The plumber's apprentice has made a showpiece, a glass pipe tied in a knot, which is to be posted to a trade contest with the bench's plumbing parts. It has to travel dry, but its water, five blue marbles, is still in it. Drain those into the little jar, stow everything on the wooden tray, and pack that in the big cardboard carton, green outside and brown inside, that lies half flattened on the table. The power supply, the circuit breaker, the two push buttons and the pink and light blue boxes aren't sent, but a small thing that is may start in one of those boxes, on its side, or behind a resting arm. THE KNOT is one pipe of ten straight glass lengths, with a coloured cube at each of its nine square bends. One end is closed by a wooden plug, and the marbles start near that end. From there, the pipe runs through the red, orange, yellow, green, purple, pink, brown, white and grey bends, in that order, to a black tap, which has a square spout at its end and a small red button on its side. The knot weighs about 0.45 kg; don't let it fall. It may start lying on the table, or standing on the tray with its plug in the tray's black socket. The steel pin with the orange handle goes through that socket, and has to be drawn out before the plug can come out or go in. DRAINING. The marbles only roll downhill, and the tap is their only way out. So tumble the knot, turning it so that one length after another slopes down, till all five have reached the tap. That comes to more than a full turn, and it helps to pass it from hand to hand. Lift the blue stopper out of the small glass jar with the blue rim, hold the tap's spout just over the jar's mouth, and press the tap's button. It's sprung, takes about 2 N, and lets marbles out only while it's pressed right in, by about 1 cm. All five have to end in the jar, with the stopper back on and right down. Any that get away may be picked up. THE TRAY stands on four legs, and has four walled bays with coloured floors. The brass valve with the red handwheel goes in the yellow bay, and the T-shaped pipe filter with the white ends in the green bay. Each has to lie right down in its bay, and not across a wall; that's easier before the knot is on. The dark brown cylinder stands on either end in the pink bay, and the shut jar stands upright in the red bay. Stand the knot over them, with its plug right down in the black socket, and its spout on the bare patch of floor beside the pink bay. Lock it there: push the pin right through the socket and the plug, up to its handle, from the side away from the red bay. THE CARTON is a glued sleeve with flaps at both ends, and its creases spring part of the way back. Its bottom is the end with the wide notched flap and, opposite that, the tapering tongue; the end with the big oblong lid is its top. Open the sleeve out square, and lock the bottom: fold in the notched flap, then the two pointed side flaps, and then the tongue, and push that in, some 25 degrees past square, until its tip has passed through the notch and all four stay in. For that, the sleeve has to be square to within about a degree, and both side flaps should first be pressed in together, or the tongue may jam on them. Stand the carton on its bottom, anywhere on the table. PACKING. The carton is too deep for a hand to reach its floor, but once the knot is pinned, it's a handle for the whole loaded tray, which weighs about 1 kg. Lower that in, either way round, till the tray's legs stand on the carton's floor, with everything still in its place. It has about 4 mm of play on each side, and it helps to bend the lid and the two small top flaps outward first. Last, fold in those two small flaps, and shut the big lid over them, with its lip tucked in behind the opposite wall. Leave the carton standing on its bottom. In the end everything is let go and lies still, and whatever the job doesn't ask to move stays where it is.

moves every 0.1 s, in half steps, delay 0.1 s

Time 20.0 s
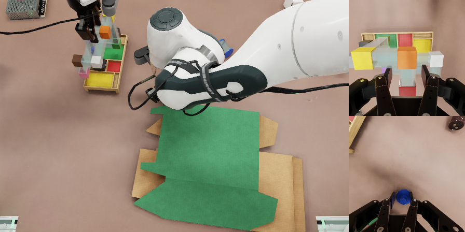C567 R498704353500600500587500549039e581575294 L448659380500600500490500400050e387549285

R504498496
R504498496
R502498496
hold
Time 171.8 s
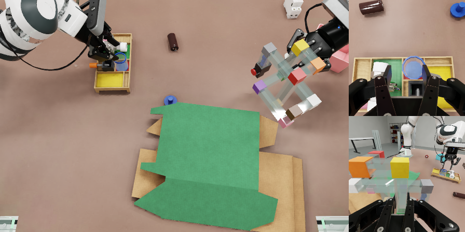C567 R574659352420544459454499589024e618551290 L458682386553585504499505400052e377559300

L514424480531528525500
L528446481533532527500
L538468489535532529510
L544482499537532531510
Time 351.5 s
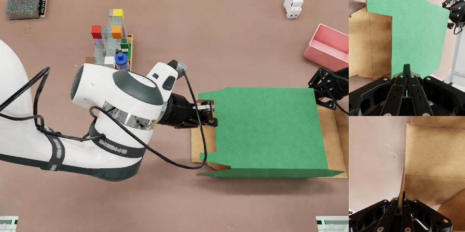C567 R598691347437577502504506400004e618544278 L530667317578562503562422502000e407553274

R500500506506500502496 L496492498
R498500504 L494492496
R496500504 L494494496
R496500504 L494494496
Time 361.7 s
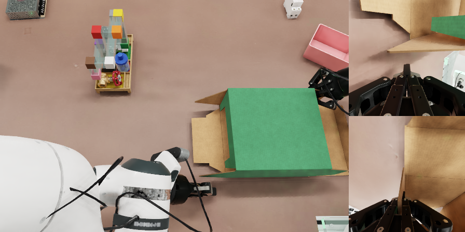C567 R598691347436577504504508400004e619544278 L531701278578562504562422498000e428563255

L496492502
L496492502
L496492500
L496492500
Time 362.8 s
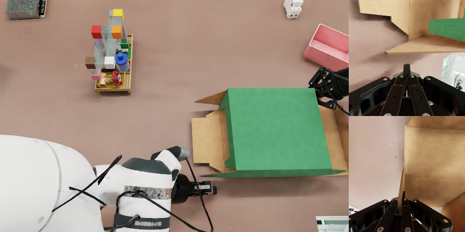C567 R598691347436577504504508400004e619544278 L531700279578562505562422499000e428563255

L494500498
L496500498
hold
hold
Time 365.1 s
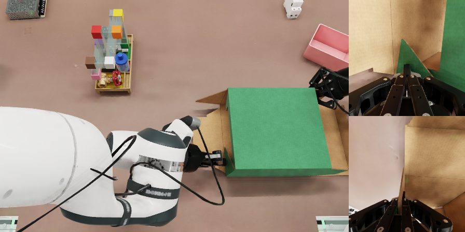C567 R598692348436577504504508400004e619544278 L539697299579561506561421497000e430567261

R496498498 L439490539
R496498498 L439486531
L447476543
L457470555494502500500
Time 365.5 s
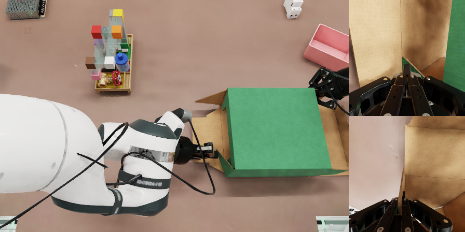C567 R598692348436577504504508400004e619544278 L531696305578562508563422497000e427565264

L467470565494502500500
L472472577494502500500
L476474582494502500500
L478476584494502500500
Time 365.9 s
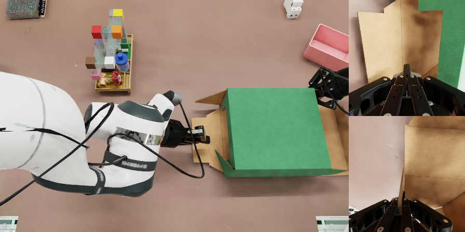C567 R598692348436577503504508400004e619544278 L527691317578562507562422497000e423562267

L487484560494502500500
L491488564
L497490568494502502500
L498490582494502502500
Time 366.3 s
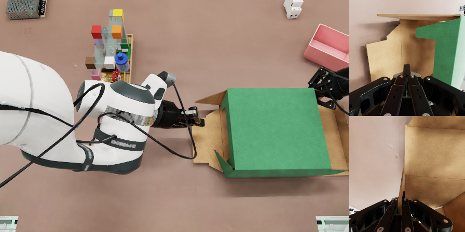C567 R598692348436577503504508400004e619544278 L523688327579561506562421497000e420561271

L502494570
L506500578
L510508582
L514514594
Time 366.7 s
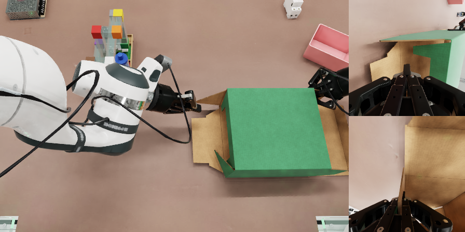C567 R598692348436577503504508400004e619544278 L521684337579561506561421497000e419561274

L516522578
L524542573
L533558565496500506500
L543576549496502506500
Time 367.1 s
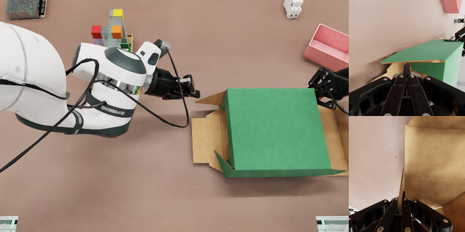C567 R598692347436577503504508400004e619544278 L521684347580560506561420497000e420564278

L551588537496502506500
L548584511496502506500
L540574489496500506500
L537554463
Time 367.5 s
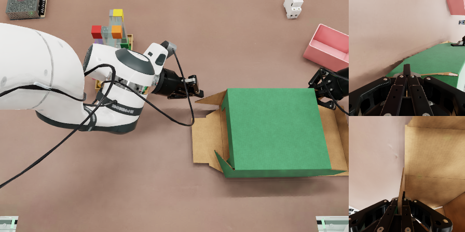C567 R598692347436577503504508400004e619544278 L525693348579561505562421497000e424570280

L533536447
L535526439
L535526433
L525524451
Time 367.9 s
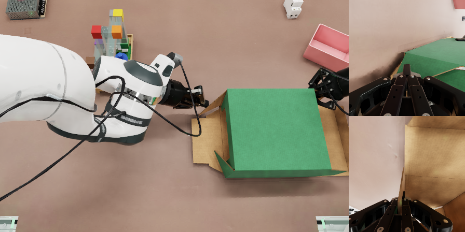C567 R598691347436577504504508400004e619544278 L530695340579561505561421499000e426572278

L527524457
R502500504 L527522467
R502500504 L527522475
R502500504 L530522481
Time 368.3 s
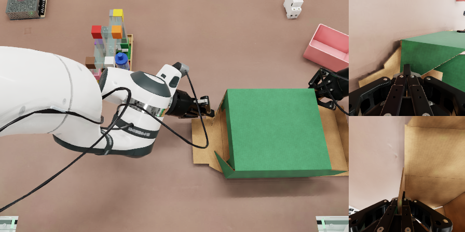C567 R598691347436577504504508400004e619544278 L533696334579562505562421499000e428572276

L534522487
L538520493
L542520495
L540522499
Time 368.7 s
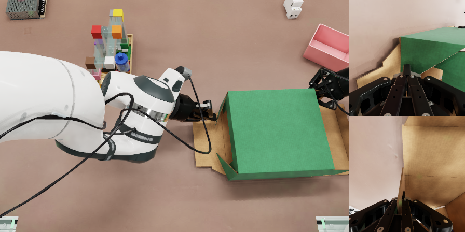C567 R598691347436577504504508400004e619544278 L534696332578562504562422498000e428572275

L542522503
L544522505
L546522505
L542522507
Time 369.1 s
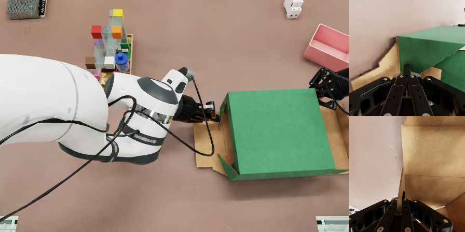C567 R598691347436577504504508400004e619544278 L537696331578562504562422498000e429573274

L536522507
L532524507
L528524507
L526524507
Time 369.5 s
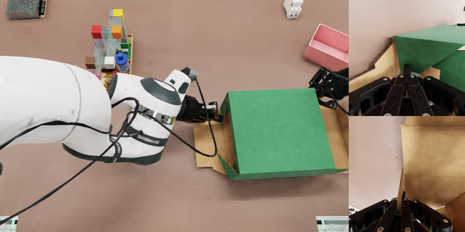C567 R598691348436577504504508400004e619544278 L538696331579562504562422497000e430574274

L526524507
L524522507
L520516506
L516506506
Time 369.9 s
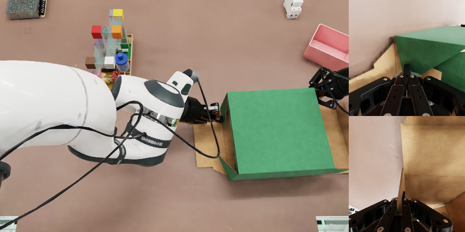C567 R598691348436577504504509400004e619544278 L540699331578563505563422499000e432576274

L510496506
L504490504
L498490504
R498502496 L496490502
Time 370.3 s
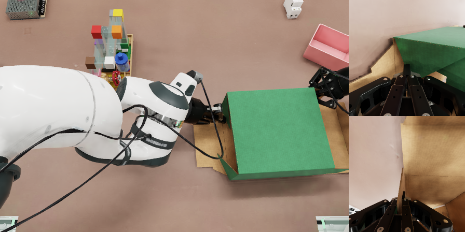C567 R598691348436577504504509400004e619544278 L542700332578563505563422499000e433578275

R498502496 L496490502
R498502496 L496490502
R498502496 L496490502
R498502496 L496490502
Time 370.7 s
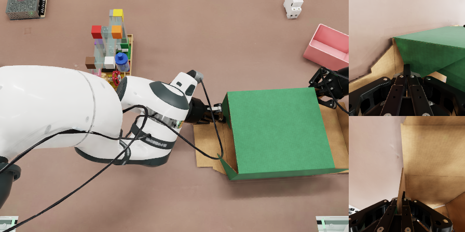C567 R598691348436577504504509400004e619544278 L542700332577563505563423499000e433578275

R498502496 L496490502
R498502496 L496490502
R498502496 L496492500
R500502496 L496494498
R500502496 L496496496
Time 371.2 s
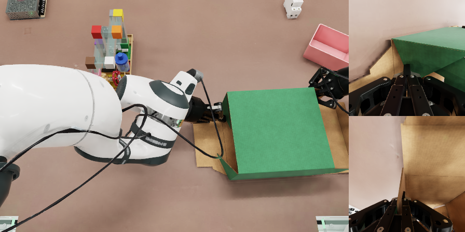C567 R598691348436577504504509400004e619544278 L542699333578563505563422499000e433578275

R500502496 L496498496
R500502496 L496498494
R500502496 L498500496
R500502498 L498500496
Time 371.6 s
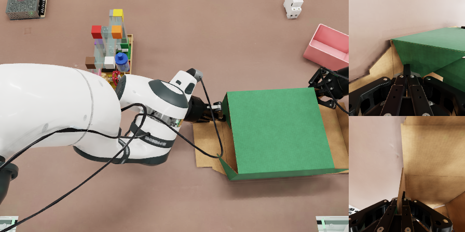C567 R597691348436577504504509400004e619544278 L541698333578563505563422499000e432578275

R502502498 L500502496
R502502498
R502502498
R502502498
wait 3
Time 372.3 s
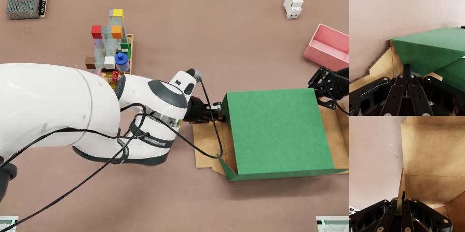C567 R597691347436577504504508400004e619544278 L541699332578563505563422499000e432577274

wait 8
L486494496
L470488493
L446478487
L422470482
R504500502 L412468482
R504500502 L412468482
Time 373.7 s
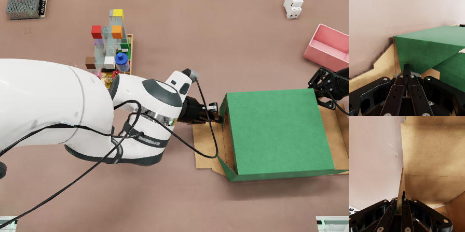C567 R597691347436577503504508400004e619544278 L536696331578563504563422499000e429573274

R504500502 L416476480504500492540
R504500502 L418484480504500484540
R504500502 L412492480505500476540
R502500502 L410498482505500474531
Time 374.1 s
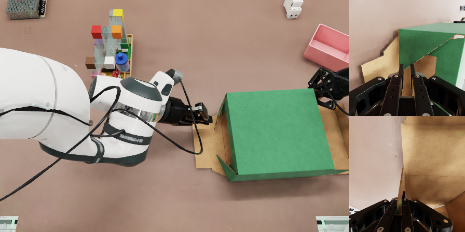C567 R597691347436577503504508400004e619544278 L527692327582557503557418499026e424566274

R504500502 L414496486505500474518
R504500502 L430494490504498482505
R504500502 L442490493504498482500
R504500502500500502496 L454486493504496480500
